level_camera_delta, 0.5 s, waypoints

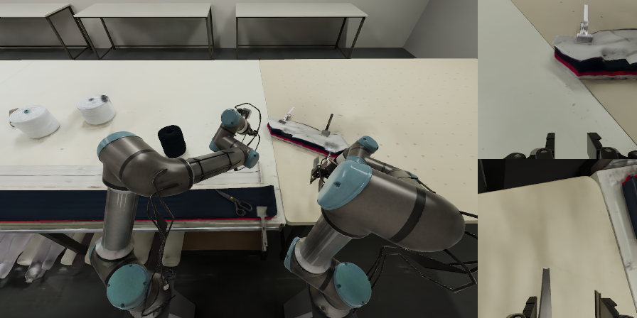R 393 845 577, -37 93 4, -88 -36 29, 64. L 60 749 844, 31 77 56, 87 0 -49, 36. Camera 940, 0 75 66, 100 0 0

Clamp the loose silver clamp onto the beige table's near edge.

R602487340514478555460 L500500500500500500501
